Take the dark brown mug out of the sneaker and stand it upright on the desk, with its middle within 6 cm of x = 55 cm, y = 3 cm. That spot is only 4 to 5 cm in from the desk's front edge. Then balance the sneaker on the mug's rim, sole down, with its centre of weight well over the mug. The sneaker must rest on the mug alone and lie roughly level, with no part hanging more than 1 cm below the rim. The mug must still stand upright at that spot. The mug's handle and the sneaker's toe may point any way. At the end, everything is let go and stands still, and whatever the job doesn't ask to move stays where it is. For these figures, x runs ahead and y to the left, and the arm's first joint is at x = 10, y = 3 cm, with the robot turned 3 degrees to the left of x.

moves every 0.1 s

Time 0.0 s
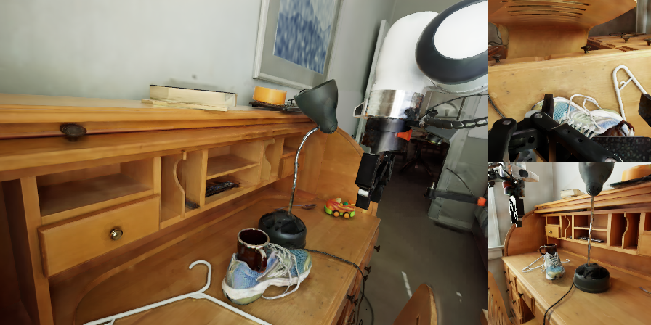C515 R566547362495599490432489427081e652437294

R485502503502501500470
R471505505504502501470
R462506507505503501473
R453507508505504501482
R449507510505505501491
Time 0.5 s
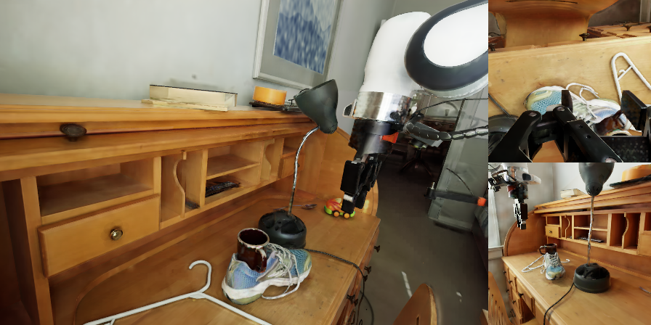C515 R558549363493600495431492428051e647436296

R446507511506505501500
R445508512506505501500
R445509513506505501500
R445509514507505500500
R446511515507505500500
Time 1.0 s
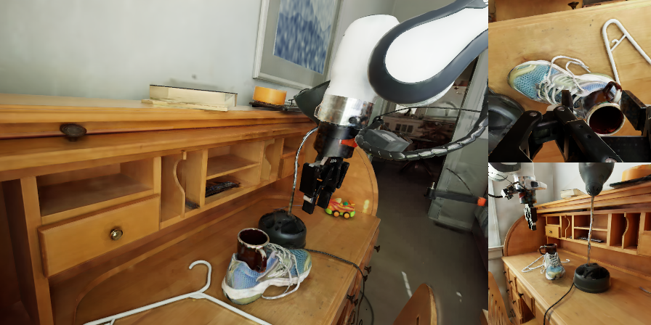C515 R541551366491600502427495432051e636436302

R445512515507505500500
R446513514507505500500
R446515514505504500500
R446516514504504500500
R449516514503503500500
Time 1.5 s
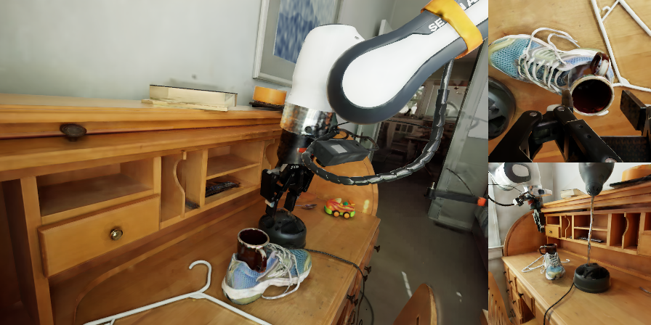C515 R523557369491599509423499436051e622439310

R459513512502503500500
R464512511
R469510510
R472508509
R475507508502502500500
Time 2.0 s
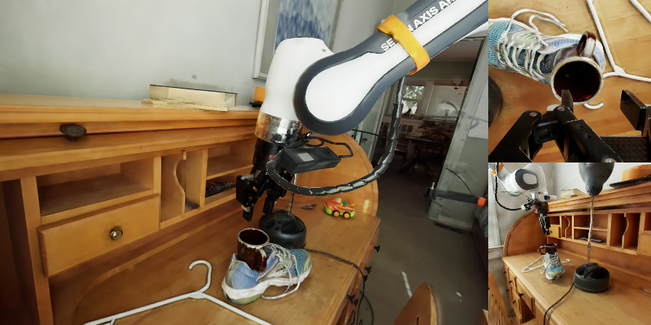C515 R513561372491599509422499437051e613443315

R477506506
R480505506
R482504505
R484504505
R484503505
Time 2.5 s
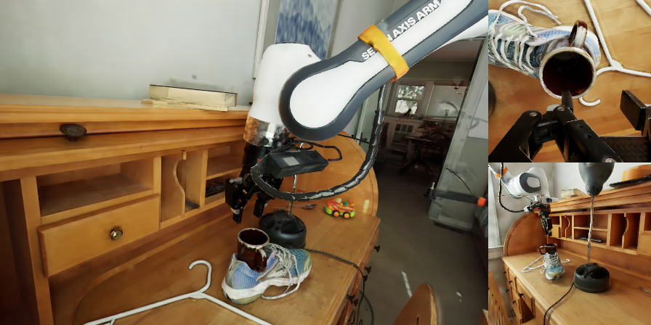C515 R508563372491599510422499438051e608445317

R485503505
R488502504
R490501504
R492500503
R493499503
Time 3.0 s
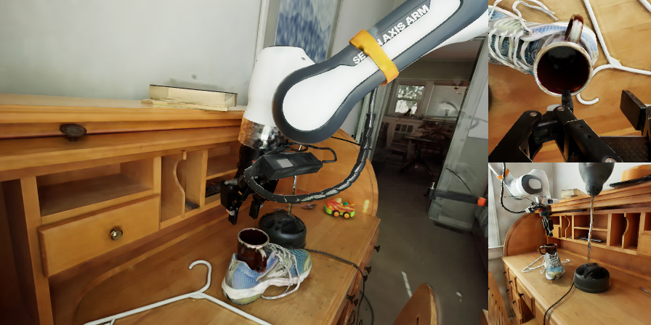C515 R506565373491599510421499438051e606447318

R494498503
R495498503
R496499502
R497500501
hold
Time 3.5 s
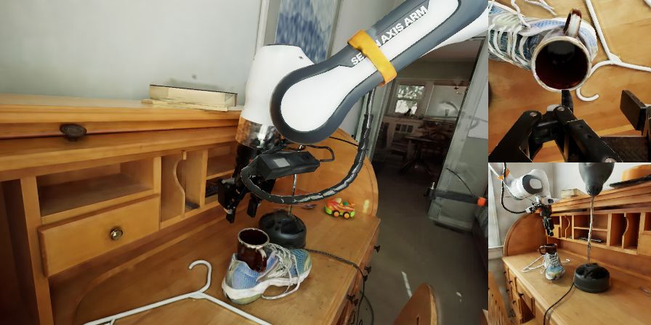C515 R504564374491599511421500438051e605447318

hold
hold
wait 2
R506500494497501497500
R511501489493501494500
R510509489493501495500
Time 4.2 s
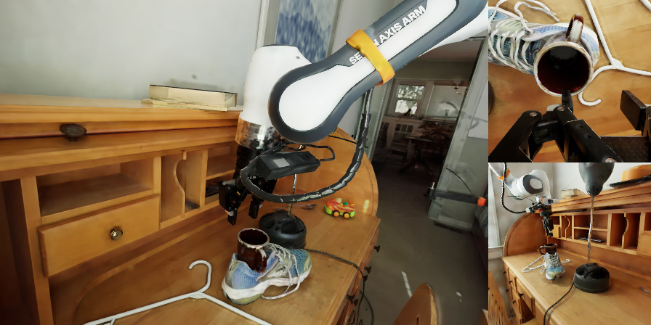C515 R505565373494599510421501439051e605447318

R505516492495501497500
R501528494496500499500
R500537495496500500500
R498537496497500501500
R498534497497500502500
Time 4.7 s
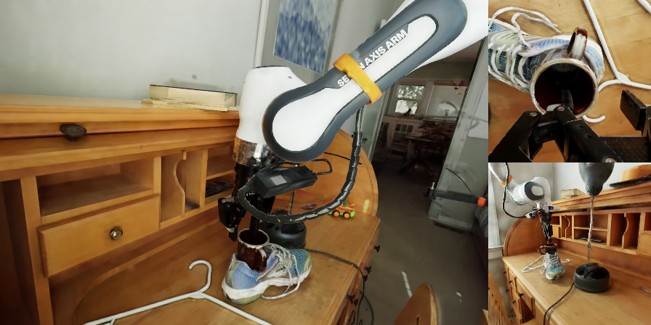C515 R507575372498600507421503438051e601450321

R499526498498501502500
R499518498
R500509498498501502472
R500504498499501502472
R500500499499501502475
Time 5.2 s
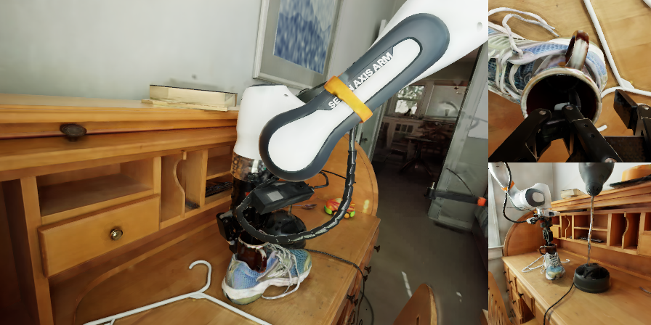C515 R507581371498600506421502438039e598453322

R500500499499501502485
R501500499499501502493
hold
R501500498
R502500498
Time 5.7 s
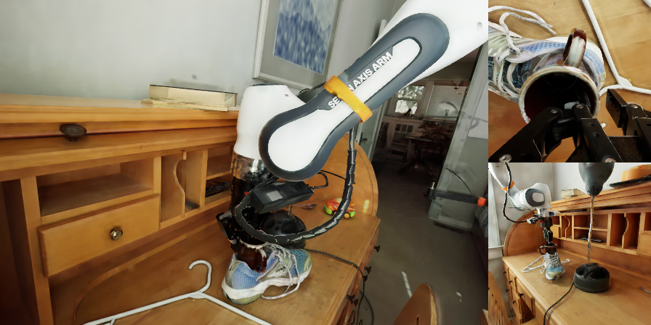C515 R506581371496600506421501439023e598453322

R503500498
R503500499
R503499500
R503498500
R502498500500499500476
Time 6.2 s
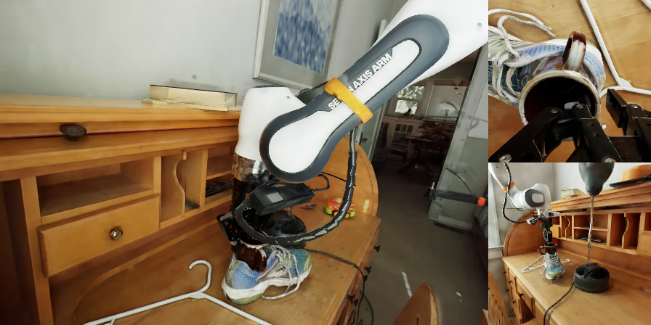C515 R506581371496600506420500440023e598453323

R502497500500499500476
R501497500500499500480
R501498500500499500488
R500499498499499500491
R499499498500499500492
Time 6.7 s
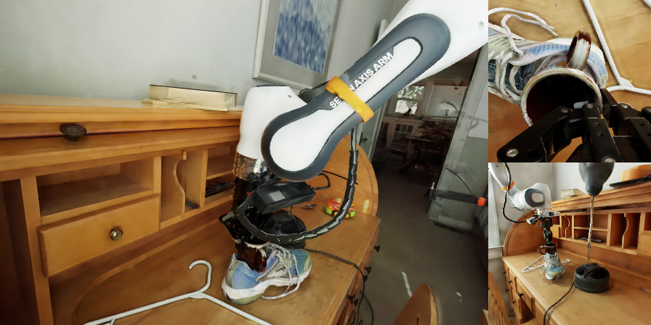C515 R507581371496600506421500439008e599452322

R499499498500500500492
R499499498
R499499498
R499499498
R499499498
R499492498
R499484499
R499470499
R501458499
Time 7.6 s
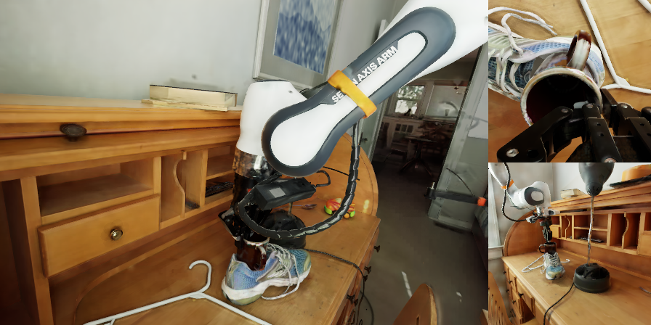C515 R506578371495600506421500439008e600451321

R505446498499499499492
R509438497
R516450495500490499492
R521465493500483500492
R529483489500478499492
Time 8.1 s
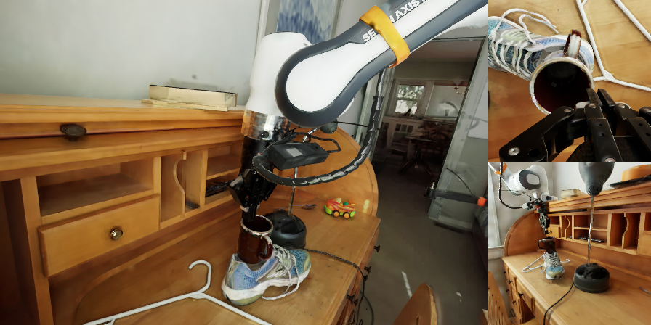C515 R509560368494600505428499431002e610445316

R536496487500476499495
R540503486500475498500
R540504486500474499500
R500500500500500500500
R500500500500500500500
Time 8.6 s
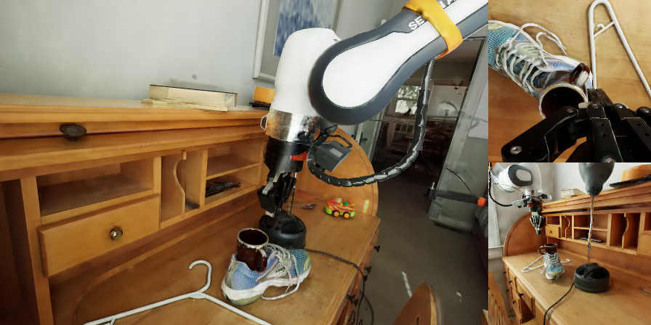C515 R519559362495600503446500416000e618441311

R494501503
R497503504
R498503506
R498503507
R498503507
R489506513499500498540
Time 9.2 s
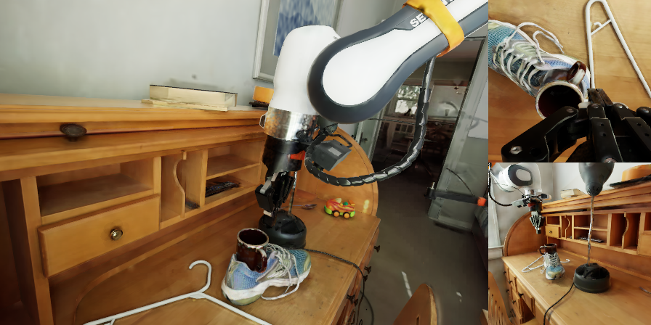C515 R518559362494600503445500416001e617441312

R480508519498500497540
R472516523497500495540
R466524526497500493540
R469535523497500494532
R474542520498500496524
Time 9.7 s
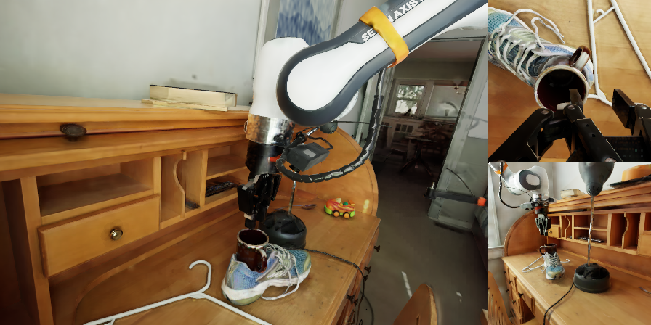C515 R512564367498600500445499417040e609445317

R483535516499499497516
R488532513500499498507
R491528511
R492525509
R493519509
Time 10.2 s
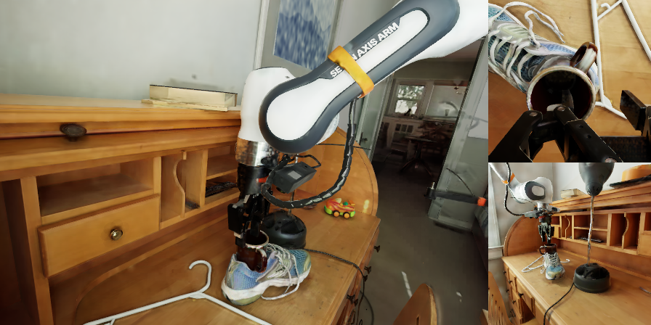C515 R509575368500600498444498417051e602450322

R494518509
R494516509
R495516509
R495515509
R495514509
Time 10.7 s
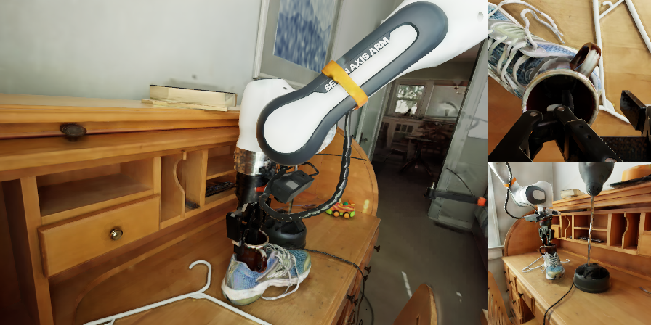C515 R509579368500600498444498417051e600452323

R496513508
R496514509
R496513509
R496511508503499499473
R496508508503499499473
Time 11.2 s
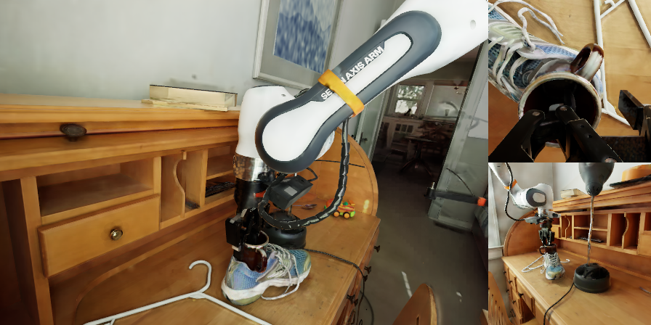C515 R509582368500600498444498417048e599453324

R496506509503499499476
R496505509503499500485
R496505509503499500494
R497505508
R498504506
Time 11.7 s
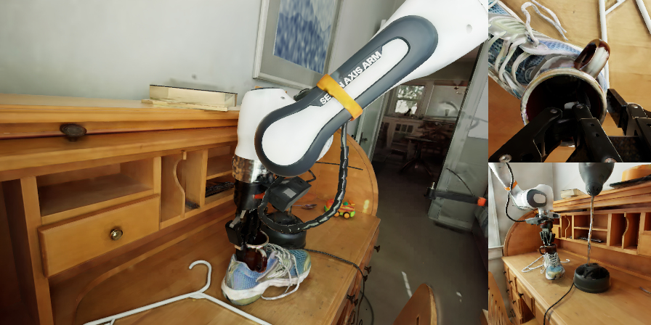C515 R509583370500600499445499416023e598454324

R498502503
hold
hold
hold
hold
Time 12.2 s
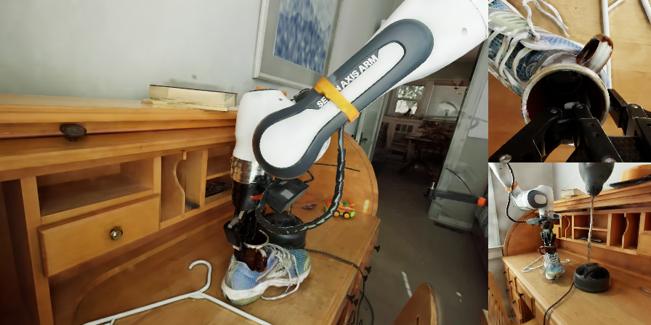C515 R508584371500600500445500416023e597454325

R501500499500500499476
R502500500500500499476
R502500500500500499479
R502500500499500500488
R502500500499500500490
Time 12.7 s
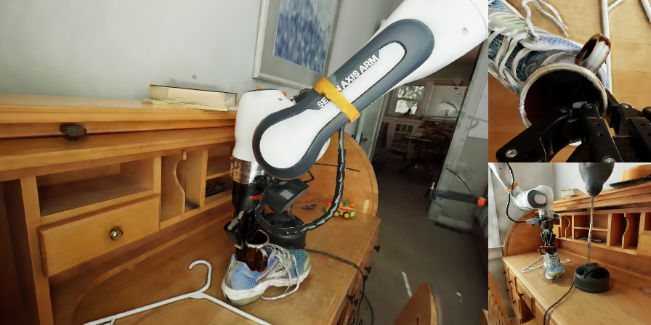C515 R508584371500600501445501417009e597454325

R501500500499500500490
R501500500499500500490
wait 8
R501493500
R500485500
R499471501
R498457502
R502442500500498501491
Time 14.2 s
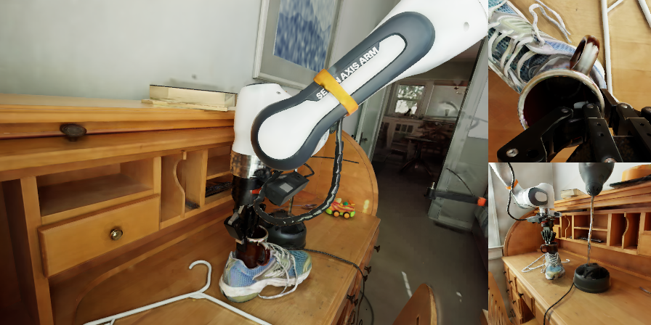C515 R508579371502600500444501417008e598453324

R507432497500496501492
R519443488500488501492
R529458481500481501492
R539476473499476501492
R547488468499474501492
